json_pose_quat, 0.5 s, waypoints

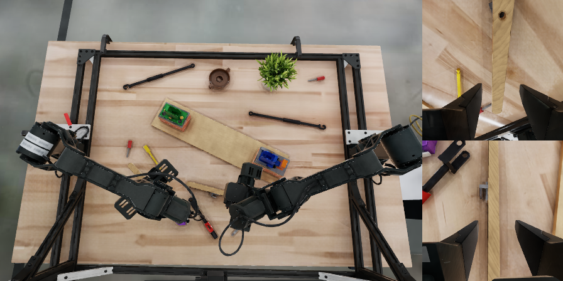R -138 -54 51, 11 47 -87, 98 -22 0, 41. L -113 213 68, 22 28 -93, -71 71 5, 41. Camera -170 12 913, 23 1 -97, 2 -100 0
{"right": {"position": [-0.138, -0.054, 0.051], "rotation": [0.155, -0.756, -0.604, -0.198], "gripper": 0.041}, "left": {"position": [-0.113, 0.213, 0.068], "rotation": [0.157, -0.373, 0.910, 0.091], "gripper": 0.041}}

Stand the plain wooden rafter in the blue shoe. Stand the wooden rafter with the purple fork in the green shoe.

{"right": {"position": [-0.136, -0.033, 0.016], "rotation": [0.161, -0.758, -0.598, -0.203], "gripper": 0.042}, "left": {"position": [-0.105, 0.222, 0.034], "rotation": [0.158, -0.373, 0.910, 0.087], "gripper": 0.042}}
